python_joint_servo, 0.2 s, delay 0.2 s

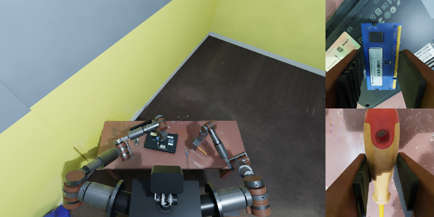R joints -62 73 74 -98 27 119 -16, 428 -263 57, -1 0 -100, 76 -65 -1, 21. L joints -138 -104 144 -61 -31 98 -15, 491 43 87, 0 -1 -100, -79 -62 0, 30. Camera -129 12 1384, 57 1 -82, 3 -100 1
right.servo_j([-1.087, 1.283, 1.292, -1.711, 0.474, 2.075, -0.287])
right.gripper.move(0.021)
left.servo_j([-2.405, -1.812, 2.513, -1.061, -0.549, 1.706, -0.259])
left.gripper.move(0.030)

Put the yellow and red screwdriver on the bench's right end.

right.gripper.move(0.017)
left.servo_j([-2.182, -1.789, 2.158, -1.358, -0.222, 1.902, -0.638])
left.gripper.move(0.026)
